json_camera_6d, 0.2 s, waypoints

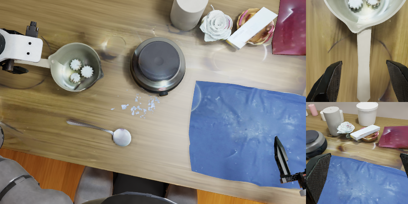R 286 71 693, -20 -90 39, 98 -15 14, 82. L -280 -98 789, 23 11 97, -12 99 -8, 53. Camera 870, 5 -13 -99
{"right": {"position": [0.286, 0.071, 0.693], "rotation": [0.071, -0.406, -0.911, 0.978, -0.152, 0.144], "gripper": 0.082}, "left": {"position": [-0.280, -0.098, 0.789], "rotation": [0.964, 0.101, -0.244, -0.124, 0.989, -0.080], "gripper": 0.053}}

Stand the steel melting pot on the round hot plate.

{"right": {"position": [0.286, 0.071, 0.693], "rotation": [0.071, -0.406, -0.911, 0.978, -0.152, 0.144], "gripper": 0.082}, "left": {"position": [-0.278, -0.097, 0.799], "rotation": [0.964, 0.101, -0.245, -0.123, 0.989, -0.079], "gripper": 0.047}}
